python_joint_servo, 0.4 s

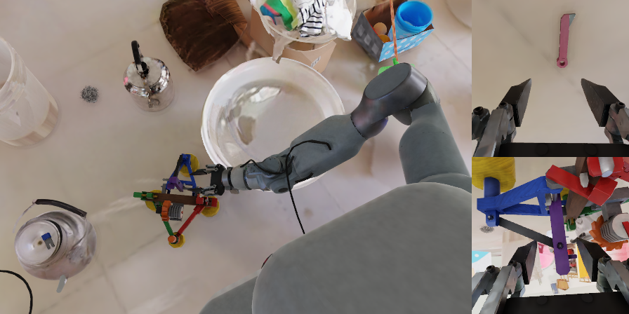R joints -2 59 -96 92 -114 -18 -17, 396 83 182, 42 76 -50, -86 51 6, 49. L joints -18 -22 141 -63 10 -7 -4, 227 735 99, 15 23 -96, -84 54 0, 58. Camera 110 68 1198, 28 -14 -95, -44 -90 0
right.servo_j([-0.035, 1.024, -1.668, 1.597, -1.990, -0.306, -0.299])
right.gripper.move(0.049)
left.servo_j([-0.317, -0.380, 2.466, -1.092, 0.177, -0.127, -0.070])
left.gripper.move(0.058)

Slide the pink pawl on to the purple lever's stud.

right.gripper.move(0.050)
left.servo_j([-0.175, -0.402, 2.409, -1.066, 0.139, -0.086, -0.119])
left.gripper.move(0.060)
